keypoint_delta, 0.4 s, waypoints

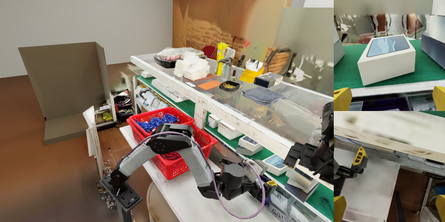R 394 390 344, 32 88 35, 73 1 -69, 94. L 374 572 514, 89 2 45, 45 5 -89, 84. Camera 579, 0 49 87, 100 0 0

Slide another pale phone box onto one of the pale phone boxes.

R500500500 L448475505501481510485489513
